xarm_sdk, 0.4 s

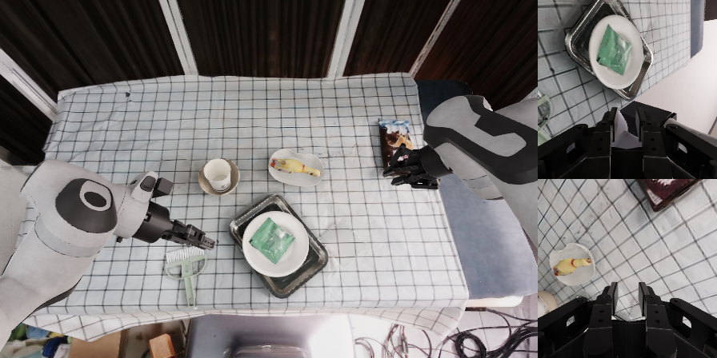R 557 -309 164, 9 42 -90, -54 -74 -40, 24. L 375 135 188, -15 -69 -71, -15 -69 71, 22. Camera 233 -17 865, 40 2 -92, 3 -100 -1
right.set_servo_cartesian([556.8, -309.3, 163.9, -156.2, 9.4, -31.8])
right.set_gripper_position(242)
left.set_servo_cartesian([374.8, 134.9, 187.9, 135.1, -0.1, -12.1])
left.set_gripper_position(217)

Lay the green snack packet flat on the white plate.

right.set_servo_cartesian([556.8, -309.3, 163.6, -156.2, 9.4, -31.8])
right.set_gripper_position(244)
left.set_servo_cartesian([373.4, 135.1, 189.4, 135.3, -0.2, -12.1])
left.set_gripper_position(216)
